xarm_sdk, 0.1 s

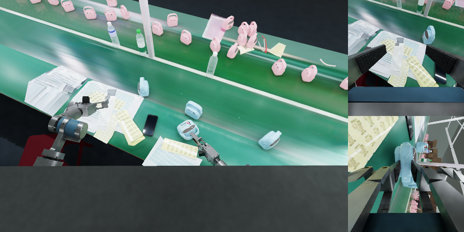R 437 -113 72, 79 50 -35, 29 20 94, 23. L 563 409 263, 72 2 -69, 3 -100 -1, 93. Base. Camera 55 0 1015, 48 0 -88, 0 -100 0
right.set_servo_cartesian([436.8, -113.1, 72.0, 110.7, 0.4, 122.8])
right.set_gripper_position(210)
left.set_servo_cartesian([563.3, 408.8, 263.0, -179.3, -46.4, 0.9])
left.set_gripper_position(848)
base.move(0.0, 0.0, 0.0)

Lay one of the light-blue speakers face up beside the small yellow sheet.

right.set_servo_cartesian([438.0, -112.2, 67.4, 110.7, 0.4, 122.8])
right.set_gripper_position(0)
left.set_servo_cartesian([563.2, 408.8, 263.1, -179.3, -46.3, 1.0])
base.move(-0.1, -0.1, 0.0)
